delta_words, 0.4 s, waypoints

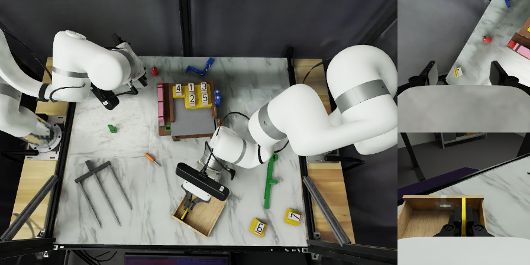R -36 930 61, -44 50 -75, -86 0 51, 6. L -203 699 493, -8 75 66, 48 61 -63, 77. Camera 991, 0 94 33, 100 0 0

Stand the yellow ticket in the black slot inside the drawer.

R left 1 down 2 tipaway 0 close 6 L left 37 away 7 tipnear 8 ccw 24 tipright 12 open 1
